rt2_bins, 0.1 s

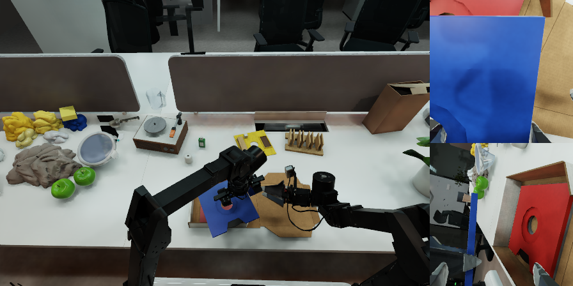R 314 -77 131, 27 94 -22, 20 -27 -94, 66. L 285 11 137, 10 -10 -99, 36 -92 13, 61. Camera -66 76 819, 66 3 -75, 2 -100 -2

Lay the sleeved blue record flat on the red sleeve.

0 133 127 126 122 127 128 56 127 129 125 130 130 122 195
